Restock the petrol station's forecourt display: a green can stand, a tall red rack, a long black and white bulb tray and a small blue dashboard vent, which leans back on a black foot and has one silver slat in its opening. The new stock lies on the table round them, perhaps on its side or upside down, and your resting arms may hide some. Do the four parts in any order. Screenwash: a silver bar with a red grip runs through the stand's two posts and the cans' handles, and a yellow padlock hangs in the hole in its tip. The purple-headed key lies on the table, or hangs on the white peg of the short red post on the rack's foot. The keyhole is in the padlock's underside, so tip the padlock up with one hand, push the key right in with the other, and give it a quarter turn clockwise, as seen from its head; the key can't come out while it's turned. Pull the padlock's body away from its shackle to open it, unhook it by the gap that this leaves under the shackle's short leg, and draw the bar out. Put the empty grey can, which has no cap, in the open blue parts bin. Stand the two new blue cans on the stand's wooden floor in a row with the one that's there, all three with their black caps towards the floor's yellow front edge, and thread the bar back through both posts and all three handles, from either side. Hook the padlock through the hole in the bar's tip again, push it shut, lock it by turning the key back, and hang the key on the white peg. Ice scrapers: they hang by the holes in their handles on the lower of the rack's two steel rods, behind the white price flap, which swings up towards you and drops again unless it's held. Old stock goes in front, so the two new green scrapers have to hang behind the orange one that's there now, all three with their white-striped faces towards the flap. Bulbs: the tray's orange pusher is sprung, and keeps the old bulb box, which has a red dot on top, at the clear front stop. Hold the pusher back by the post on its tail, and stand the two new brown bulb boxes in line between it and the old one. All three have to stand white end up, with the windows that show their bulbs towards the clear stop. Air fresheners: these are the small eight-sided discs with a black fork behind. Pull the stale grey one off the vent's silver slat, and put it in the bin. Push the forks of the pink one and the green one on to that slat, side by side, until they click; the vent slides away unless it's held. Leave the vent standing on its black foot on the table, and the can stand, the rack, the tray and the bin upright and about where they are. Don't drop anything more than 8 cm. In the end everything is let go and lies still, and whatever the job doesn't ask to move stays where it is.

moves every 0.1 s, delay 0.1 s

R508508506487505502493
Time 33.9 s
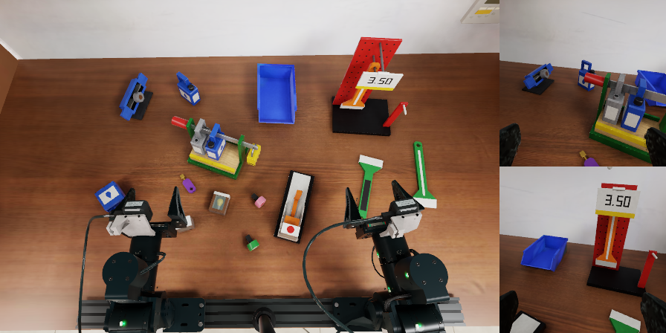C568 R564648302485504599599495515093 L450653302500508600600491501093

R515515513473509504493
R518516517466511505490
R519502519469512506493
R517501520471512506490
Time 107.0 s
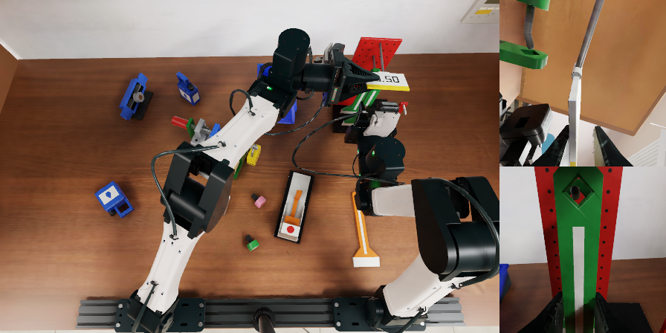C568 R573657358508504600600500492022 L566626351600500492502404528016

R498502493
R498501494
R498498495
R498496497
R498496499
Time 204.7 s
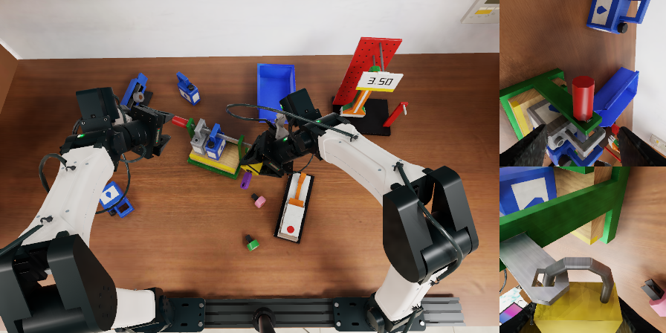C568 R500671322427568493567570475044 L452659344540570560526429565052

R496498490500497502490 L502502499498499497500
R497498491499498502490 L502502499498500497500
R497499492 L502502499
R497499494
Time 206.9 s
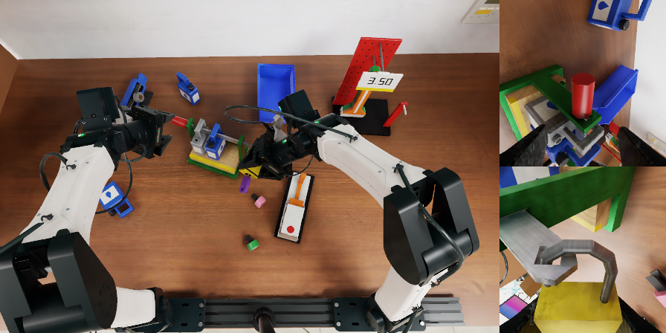C568 R499670319426566489567571476044 L453659344542569559524429566052

R508501525
R506502523
R505502520
R504502517
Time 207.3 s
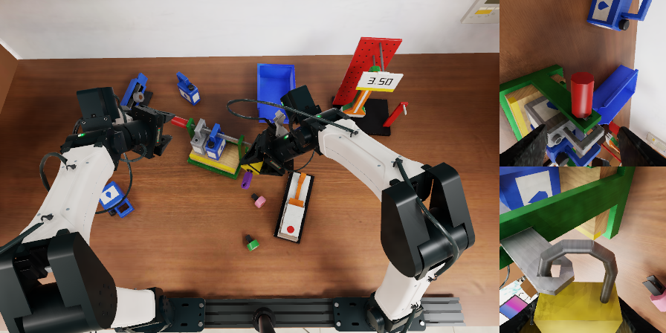C568 R500670322426566489567571476044 L453659344542569559524429566052

R504502516
R504502516
R504502513
R503501508
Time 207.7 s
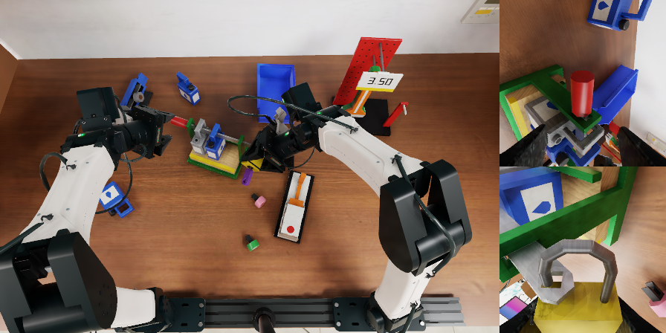C568 R501670324426566490566571477044 L453659344542569559524429566052

R502501504
R501501502
hold
hold
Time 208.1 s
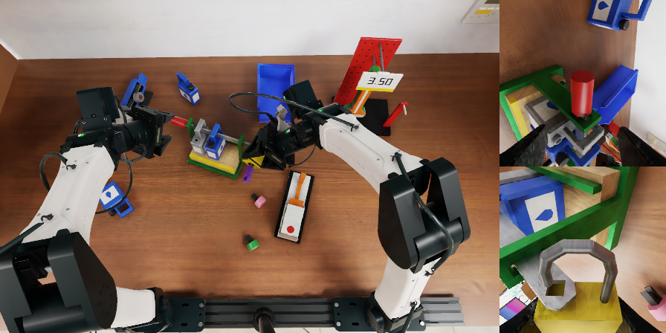C568 R501670326425566491566571477044 L453659344542569559524429566052

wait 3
R506501498
R511502495
R516502493
R518502489
R515501489
R510497491
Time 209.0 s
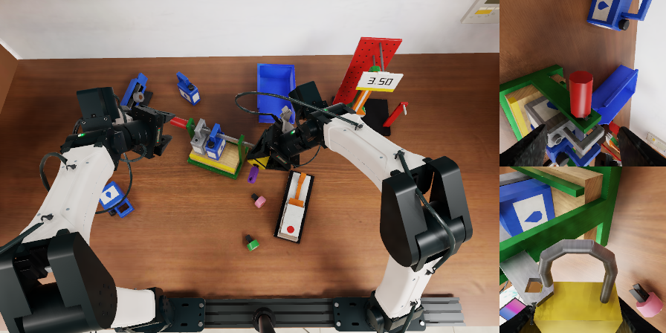C568 R505672326426567491567571476044 L453659344542569559524429566052

R506494493
R505493493
R505493493
R505493493
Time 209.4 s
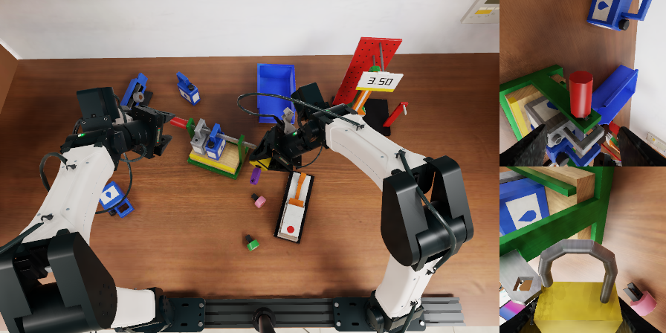C568 R506673325426567490567570476044 L453659344542569559524429566052

R502493495
R500496496
R499500497
R499502497
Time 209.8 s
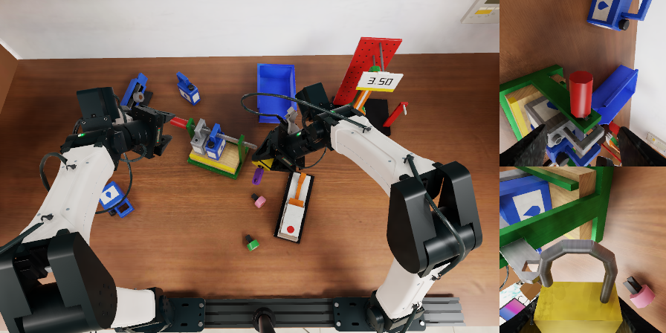C568 R507671324426567492566571476044 L453659344542569559524429566052

R499501498
hold
R498499500
R498499500
R498499500
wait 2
R510491497499502502490 L501509508501500500490
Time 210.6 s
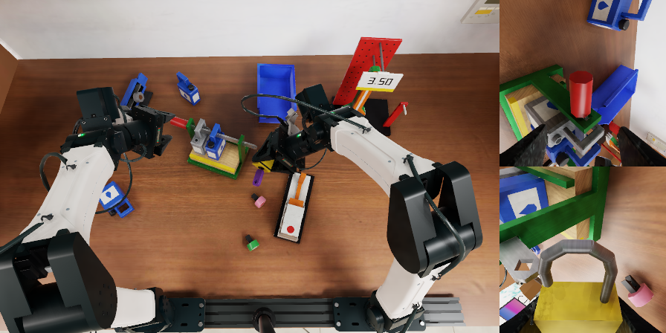C568 R507671324426567491567571476044 L453659344542569559524429566052

R521482494498505504490 L503517515502499500490
R517457497494511511490 L505522517501499500494
R508437503491517516490 L508523512
R497424505487521520490 L507521510
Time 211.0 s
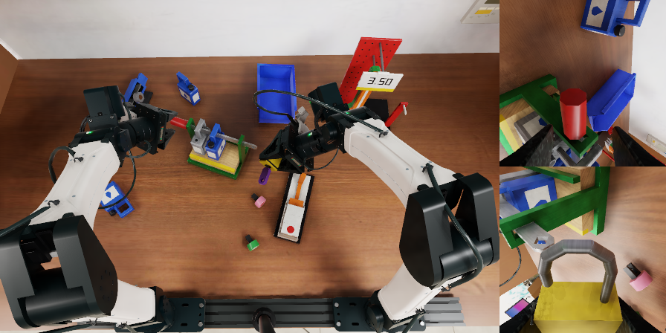C568 R511663323422563496561574472044 L454663349542567561525427564043

R493421505483523522490 L506518510
R496444502481519518490 L503512506
R499468500480514512490 L501506503
R501493499482509506490 L499501502
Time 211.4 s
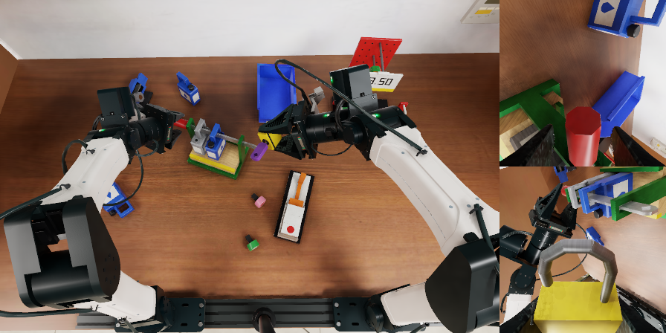C568 R509638325411545510538583460044 L456668351542569559525428565043

R502503501487506503490 L500501502
R503504502491503502490
R503502502494502501490
R503502503496502501490
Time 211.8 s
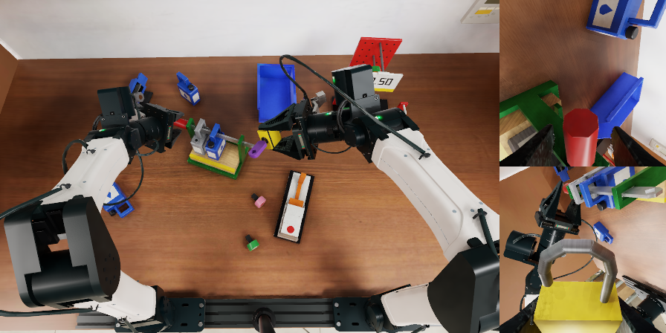C568 R509637325410543509533580450044 L456668352542568560524428565043

R503502503496502501490
R502503503497501500490 L500502499
R501503502 L500502499
R500503501 L500502499
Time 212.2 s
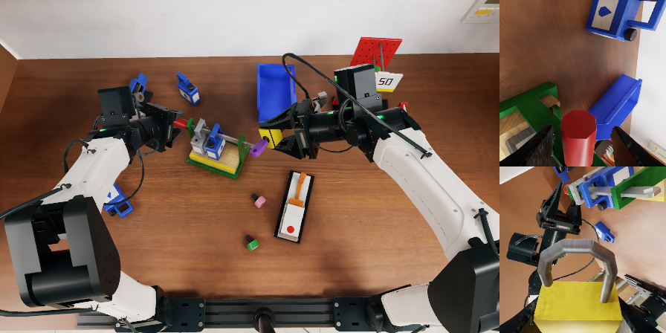C568 R509637325410543510532579448044 L456668352541568561524428565043

R500503502 L500502499
R500502502 L500502499
R500502502 L500502499
R499502502
